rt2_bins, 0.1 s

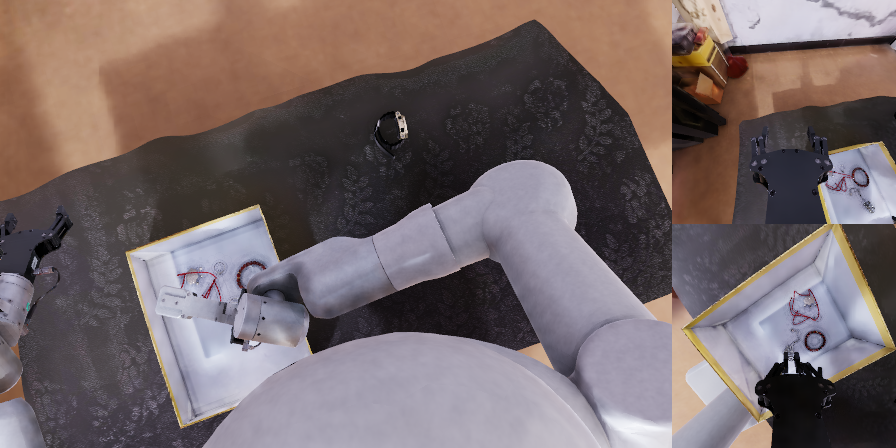R 231 137 132, 16 28 -95, 87 -50 0, 11. L 456 365 265, 78 -15 -60, -17 -99 2, 69. Camera 142 -6 1194, 17 -6 -98, -32 -95 0

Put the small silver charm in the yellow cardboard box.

0 126 131 126 128 127 129 222 128 128 128 128 128 128 0
